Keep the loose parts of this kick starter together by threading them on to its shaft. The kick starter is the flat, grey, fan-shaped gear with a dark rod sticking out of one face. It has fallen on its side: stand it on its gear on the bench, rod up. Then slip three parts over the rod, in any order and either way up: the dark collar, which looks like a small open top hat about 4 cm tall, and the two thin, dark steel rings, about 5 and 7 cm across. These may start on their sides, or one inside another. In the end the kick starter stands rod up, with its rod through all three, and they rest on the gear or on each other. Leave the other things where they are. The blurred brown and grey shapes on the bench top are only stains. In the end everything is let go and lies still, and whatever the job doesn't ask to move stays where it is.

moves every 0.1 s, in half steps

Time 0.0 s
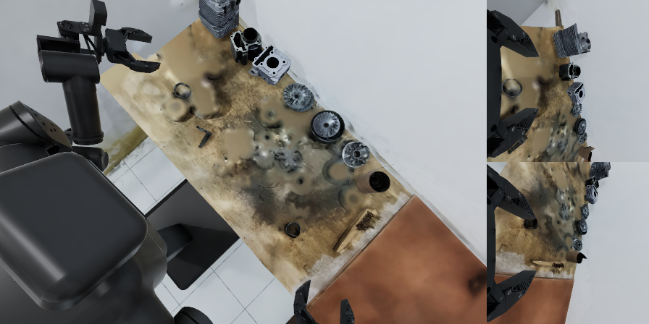C579 R559673197536559572590499456103e454653147 L430674378578556526534496406103e381668283

L505504491505510504460
L510508480508520507460
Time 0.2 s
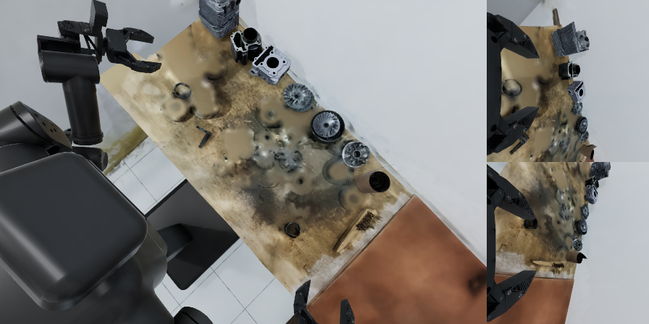C579 R559673197536559572590499456103e454653147 L431674377579557524529499404092e379668283

L516518462514536512460e435484495
L522522450521548517460e415476498
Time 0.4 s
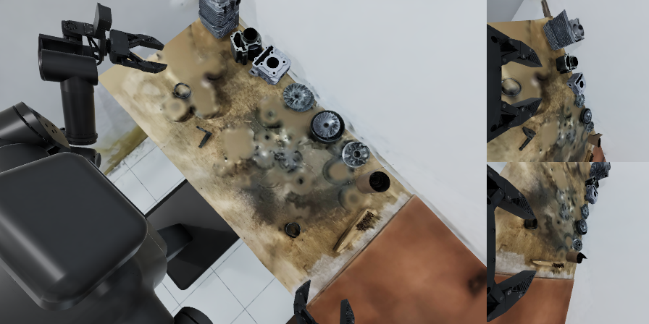C579 R559673197536559572590499456103e454653147 L434675373580558516515507401063e374666283

L514534441523554523474
L519534440523556523484
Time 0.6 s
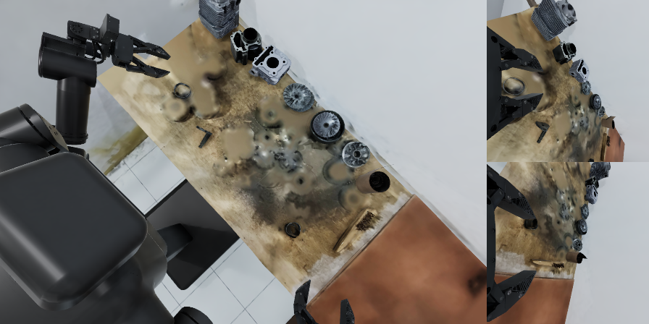C579 R559673197536559572590499456103e454653147 L436678367577563506494516402047e367664283

L522532440523558523494e425460528
L524528440524558522500e424454539
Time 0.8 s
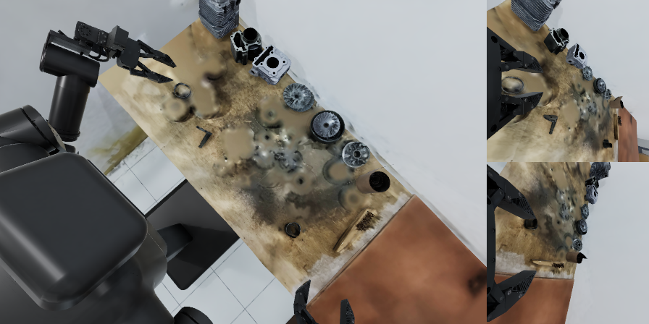C579 R559673197536559572590499456103e454653147 L440680361573568496473524407043e360660286

L519532440526558523500
L520532438524558522500
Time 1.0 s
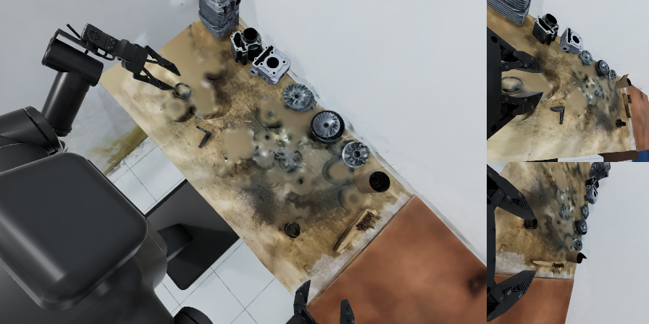C579 R559673197536559572590499456103e454653147 L442683355566574489452530418043e355656291

L522530440524558522500e461454561
L523526442524558522500e464446571
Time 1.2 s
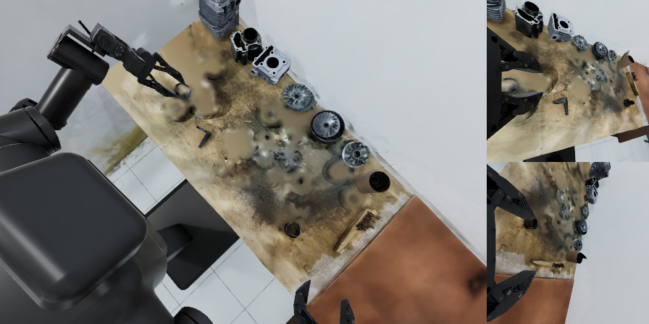C579 R559673197536559572590499456103e454653147 L445686349558580483434533432043e352652296

L520528441526560523500
L524526443527560522500
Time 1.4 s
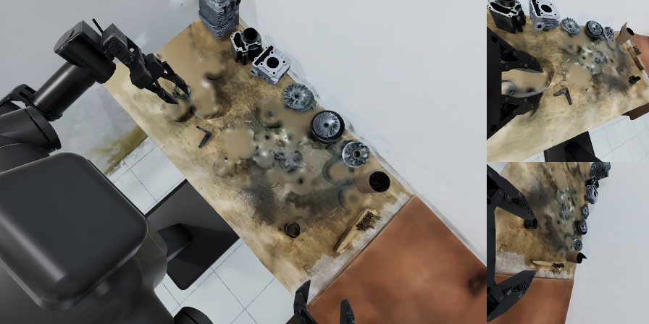C579 R559673197536559572590499456103e454653147 L447689342547586479419532451043e350648303

L527522443526560520500
L528520445526560520500e513448589
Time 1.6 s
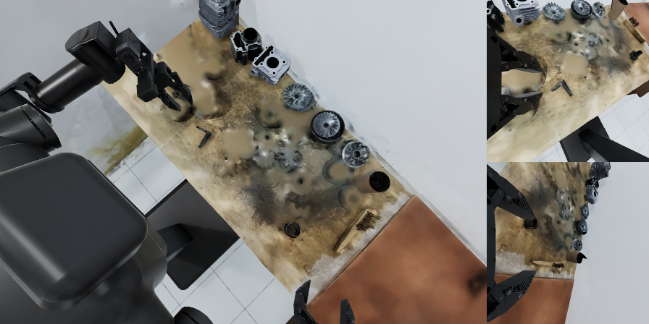C579 R559673197536559572590499456103e454653147 L450691336536591478409529472043e352644310

L529518447528560519500e526446592
L525518450529560521500
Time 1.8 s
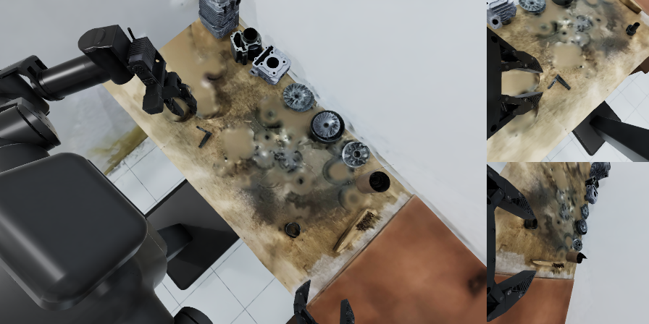C579 R559673197536559572590499456103e454653147 L452694330524595481403524495043e355640319

L526518452525556519500
L531516455524552514500
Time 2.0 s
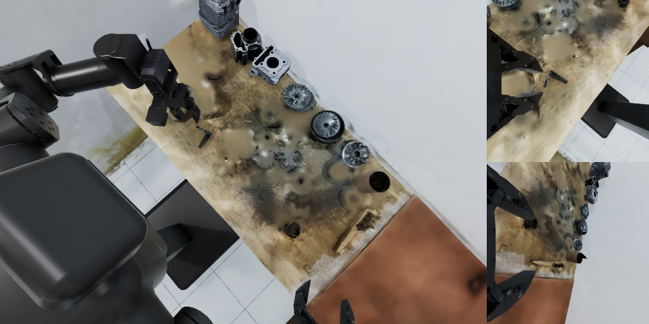C579 R559673197536559572590499456103e454653147 L453697325513598486403516516043e361640323

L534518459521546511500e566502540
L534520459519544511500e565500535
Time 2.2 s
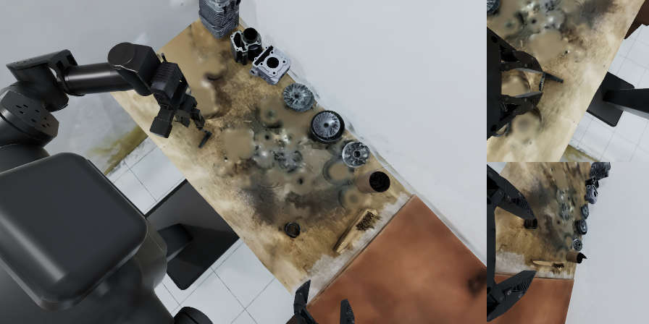C579 R559673197536559572590499456103e454653147 L456700320507599491406509533043e367641326

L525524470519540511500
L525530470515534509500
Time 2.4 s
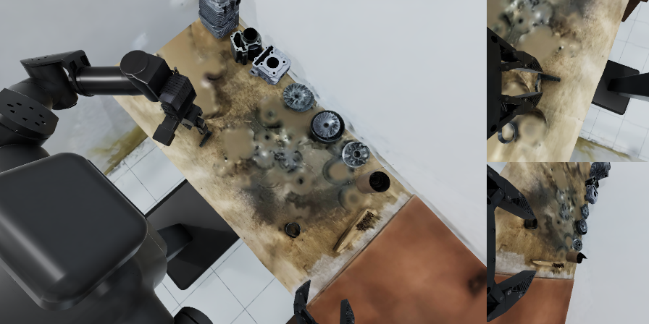C579 R559673197536559572590499456103e454653147 L458703318502600497411503546043e373642328

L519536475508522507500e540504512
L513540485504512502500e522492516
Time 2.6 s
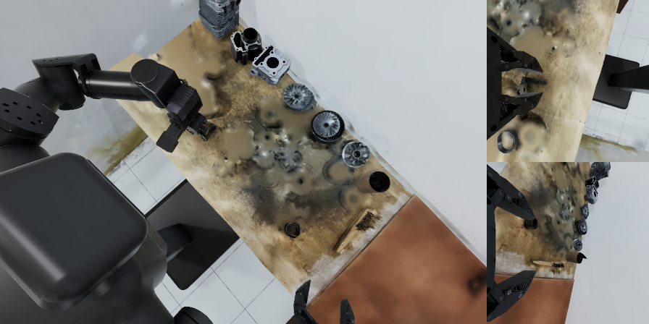C579 R559673197536559572590499456103e454653147 L460707315500600499415501552043e377643329

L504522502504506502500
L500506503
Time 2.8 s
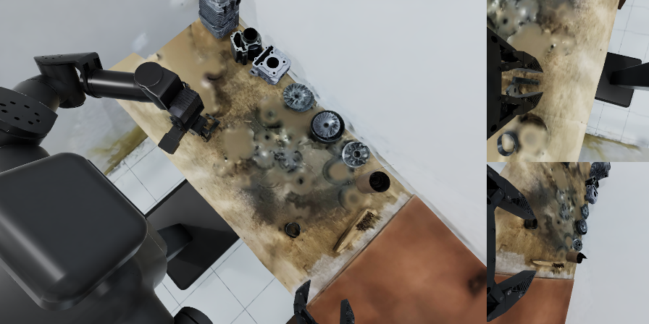C579 R559673197536559572590499456103e454653147 L460709315499600500415499553043e378643330

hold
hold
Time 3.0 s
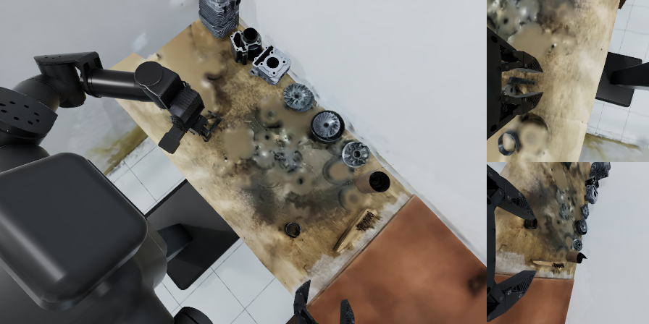C579 R559673197536559572590499456103e454653147 L460708315499600500415499553043e378642330

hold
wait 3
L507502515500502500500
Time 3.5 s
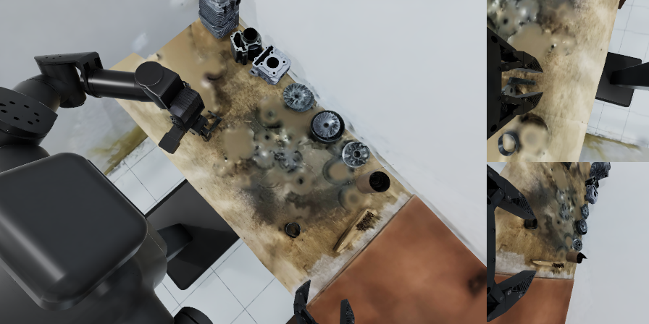C579 R559673197536559572590499456103e454653147 L460709316499600500416499554043e378642330

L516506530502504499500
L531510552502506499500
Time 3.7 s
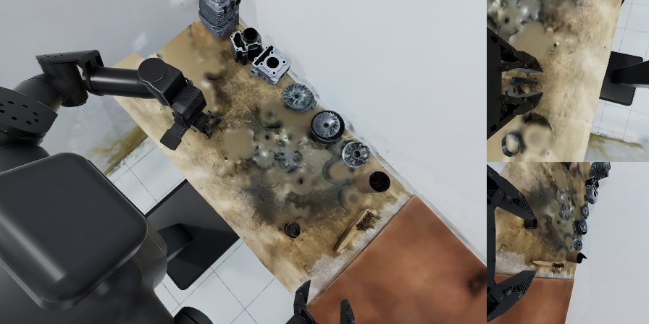C579 R559673197536559572590499456103e454653147 L461709318499600500416499555043e379642330

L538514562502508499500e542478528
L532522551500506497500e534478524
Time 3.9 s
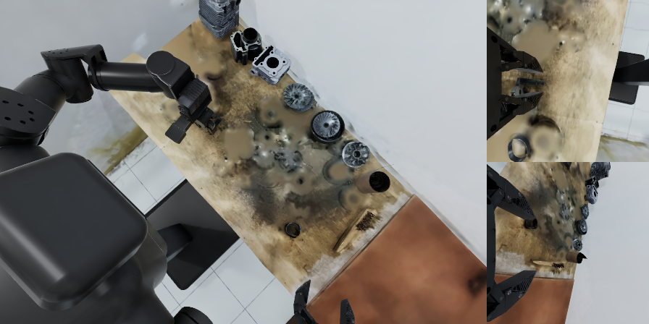C579 R559673197536559572590499456103e454653147 L465712324500600500419500558043e384641333

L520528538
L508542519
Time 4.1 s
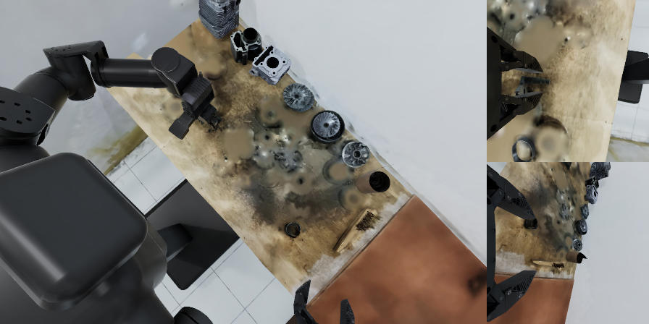C579 R559673197536559572590499456103e454653147 L467715328500600500419500559043e386640334

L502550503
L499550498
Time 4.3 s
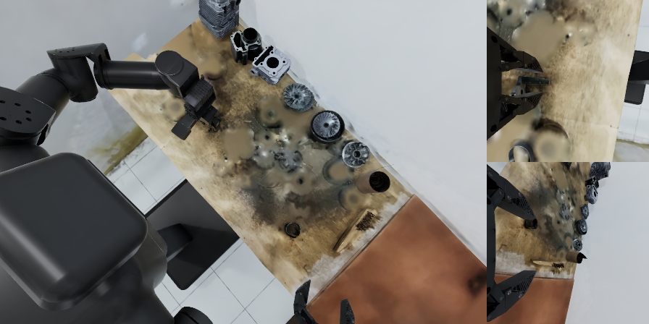C579 R559673197536559572590499456103e454653147 L467719328500600501419500559043e387641333

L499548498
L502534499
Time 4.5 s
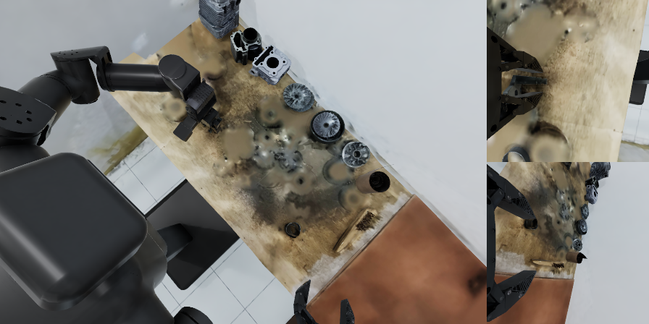C579 R559673197536559572590499456103e454653147 L467724329500600501419500559043e388642332

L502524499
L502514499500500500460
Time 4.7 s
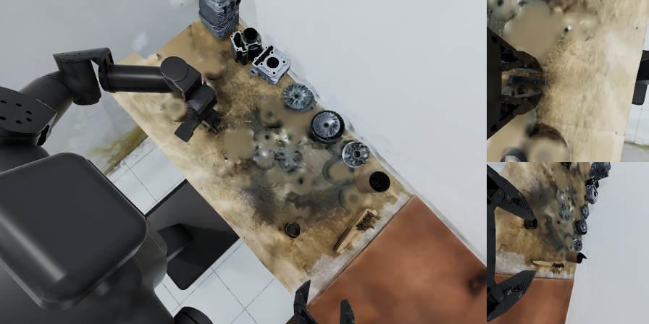C579 R559673197536559572590499456103e454653147 L467726329500600500419500559043e389643332

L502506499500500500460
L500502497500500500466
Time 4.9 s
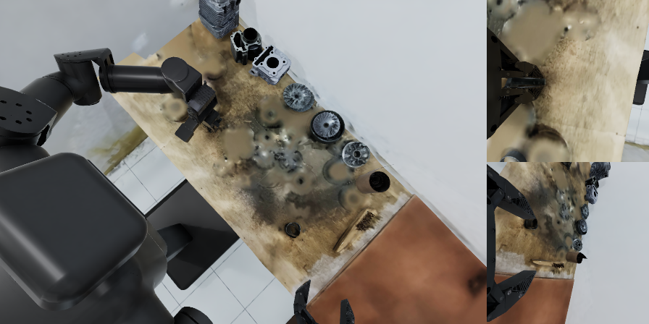C579 R559673197536559572590499456103e454653147 L468727328500600501419500559014e389643332

L499502498500500500484
L500502500500500500487
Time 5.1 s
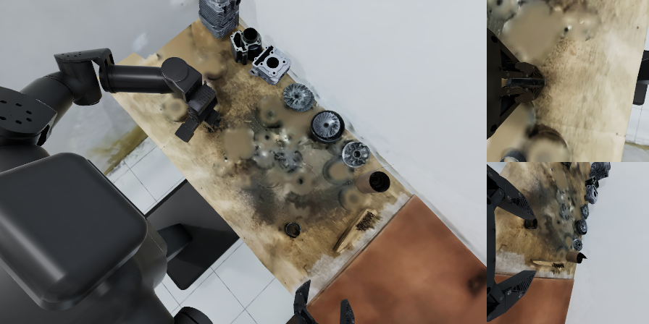C579 R559673197536559572590499456103e454653147 L468727328500600501419500559013e389643332

L500502500500500500487
L500482497500500500487
L504464495
